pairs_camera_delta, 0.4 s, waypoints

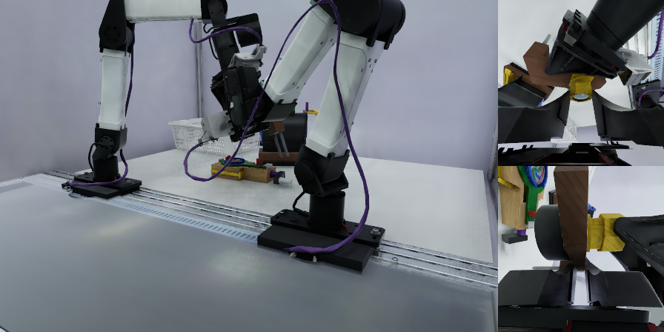R 32 -125 930, 5 -4 100, -31 -95 -2, 14. L -35 -151 930, 27 96 1, -83 24 -51, 44. Camera 284, 0 -97 -23

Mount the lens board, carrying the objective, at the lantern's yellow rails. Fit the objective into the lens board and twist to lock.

R: position x=+0 y=+0 z=+0 rotation rx=+0.5 ry=+0.1 rz=+0.3 grip=-14 | L: position x=-4 y=+0 z=+0 rotation rx=+7.9 ry=+23.0 rz=-0.4 grip=-44
